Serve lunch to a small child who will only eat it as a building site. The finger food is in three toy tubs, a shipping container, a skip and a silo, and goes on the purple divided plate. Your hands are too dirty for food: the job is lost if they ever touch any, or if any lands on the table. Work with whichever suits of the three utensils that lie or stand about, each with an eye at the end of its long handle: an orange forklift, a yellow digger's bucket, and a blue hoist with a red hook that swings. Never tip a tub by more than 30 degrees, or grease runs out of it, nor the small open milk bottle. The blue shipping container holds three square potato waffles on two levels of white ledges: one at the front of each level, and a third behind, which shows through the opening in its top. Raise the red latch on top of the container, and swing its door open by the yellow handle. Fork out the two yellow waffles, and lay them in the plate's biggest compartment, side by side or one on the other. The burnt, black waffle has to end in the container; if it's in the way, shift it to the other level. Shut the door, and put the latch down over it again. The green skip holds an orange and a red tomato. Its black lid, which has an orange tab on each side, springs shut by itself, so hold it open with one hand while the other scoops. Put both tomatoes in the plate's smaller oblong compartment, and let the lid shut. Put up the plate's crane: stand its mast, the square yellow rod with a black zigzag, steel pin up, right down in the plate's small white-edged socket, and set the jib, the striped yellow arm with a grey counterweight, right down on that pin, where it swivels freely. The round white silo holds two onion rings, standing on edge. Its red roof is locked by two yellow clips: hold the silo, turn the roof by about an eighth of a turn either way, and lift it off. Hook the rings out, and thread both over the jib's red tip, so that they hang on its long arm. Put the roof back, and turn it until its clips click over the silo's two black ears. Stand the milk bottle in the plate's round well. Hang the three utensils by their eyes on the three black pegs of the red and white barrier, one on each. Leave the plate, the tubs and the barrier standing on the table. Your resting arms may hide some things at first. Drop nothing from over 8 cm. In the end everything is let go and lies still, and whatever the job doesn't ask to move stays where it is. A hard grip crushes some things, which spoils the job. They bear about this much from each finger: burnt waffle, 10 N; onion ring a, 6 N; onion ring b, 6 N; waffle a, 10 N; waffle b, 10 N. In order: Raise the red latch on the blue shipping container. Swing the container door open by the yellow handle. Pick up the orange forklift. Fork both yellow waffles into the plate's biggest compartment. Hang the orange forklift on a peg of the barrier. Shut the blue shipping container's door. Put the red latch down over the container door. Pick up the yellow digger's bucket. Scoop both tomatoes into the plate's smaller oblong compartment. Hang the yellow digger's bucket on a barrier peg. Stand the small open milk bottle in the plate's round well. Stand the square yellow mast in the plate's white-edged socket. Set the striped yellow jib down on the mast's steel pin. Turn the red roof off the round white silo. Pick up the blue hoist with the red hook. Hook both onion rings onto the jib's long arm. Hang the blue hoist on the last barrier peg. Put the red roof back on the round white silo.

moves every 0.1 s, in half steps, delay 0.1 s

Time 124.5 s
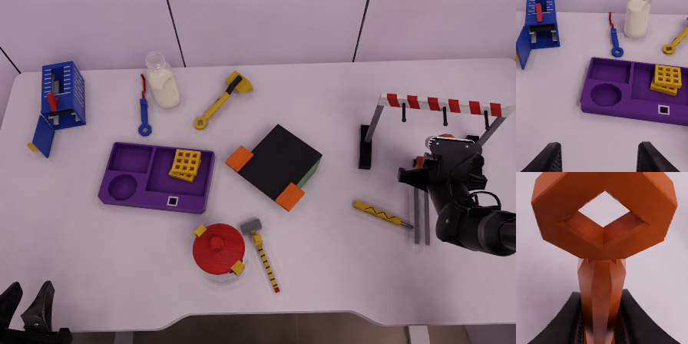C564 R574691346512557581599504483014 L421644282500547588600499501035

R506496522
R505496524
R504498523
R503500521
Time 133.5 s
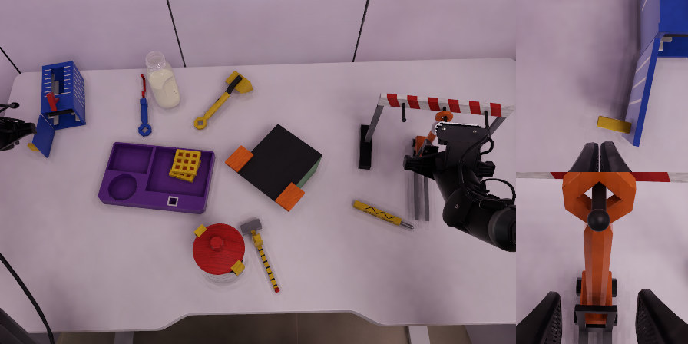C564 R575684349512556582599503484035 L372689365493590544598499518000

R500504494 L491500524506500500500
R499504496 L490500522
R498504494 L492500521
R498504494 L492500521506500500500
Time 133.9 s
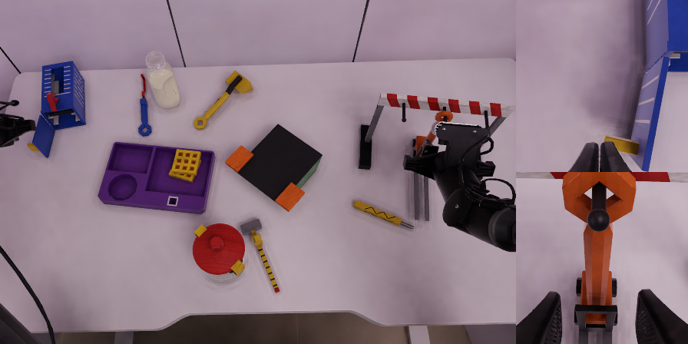C564 R575684349512556582599503484035 L371690368493589545598499517000

R500504494 L493496517
R500504494 L496494514
R499504496 L498492510
R498504494 L499492508
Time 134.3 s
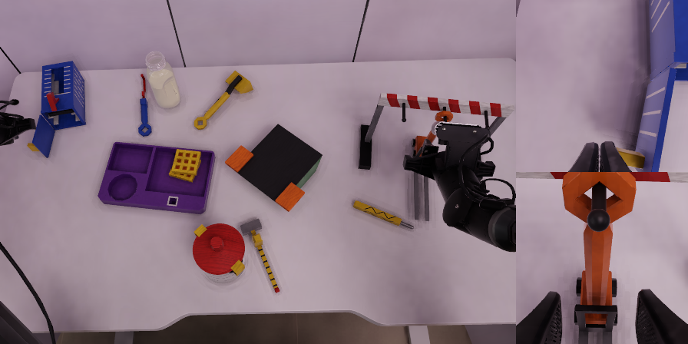C564 R575684349512556582599503484035 L370691369493589546599499517000

R499504496 L499492508
R500504494 L499492508
R500504494 L499494508
R499504496 L501494507
R498504494 L500494506
R498504494 L500492506
R500504494 L500494506
R500504494 L500494506
R499504496 L500494506
R499504496 L500494506
R499504496 L500494506
R499504496 L500494506
R499504496 L501496504
R500504494
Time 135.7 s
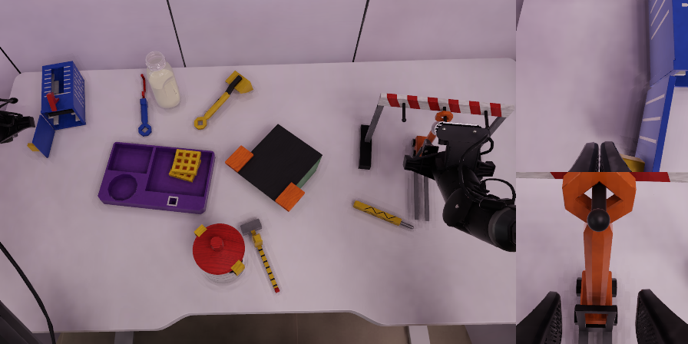C564 R575684349512556582599503484035 L370690370493588547598499517000

R500504494
R499504496
R498504494
R498504494
R499504496
R500504494
R500504494
R499504496
R498504494 L500518500
R498504494 L500538500
R500504494 L506546498
R500504494 L513548491
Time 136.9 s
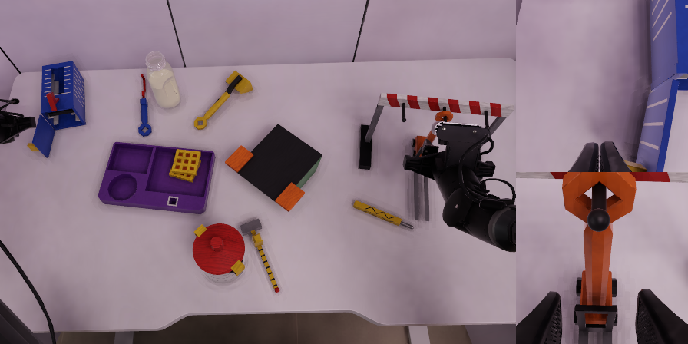C564 R575684349512556582599503484035 L370694370493588547598498518000

R499504496 L525534486
R498504494 L536518487
R498504494 L545508490
R500504494 L547496496
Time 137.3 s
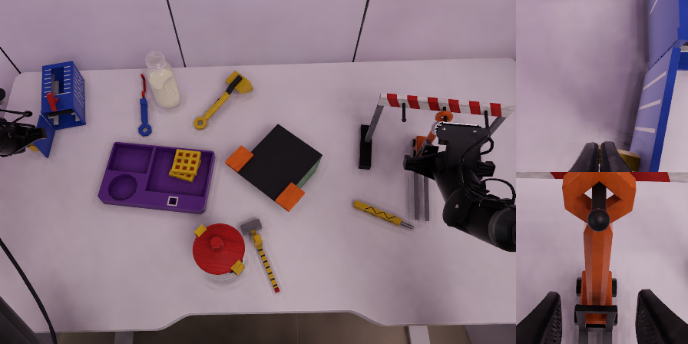C564 R575684349512556582599503484035 L375699368494588546598498518000

R500504494 L545492500
R499504496 L545494500
R498504494 L546494504
R499504496 L545496509
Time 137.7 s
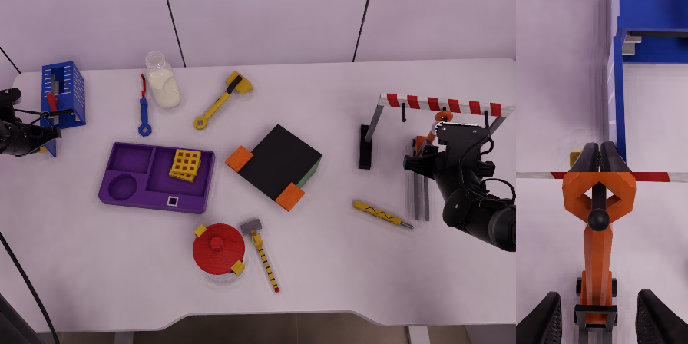C564 R575684349512556582599503484035 L381698368493588547598498518000

R500504494 L542496514
R500504494 L540496518
R499504496 L537494524
R498504494 L533494532
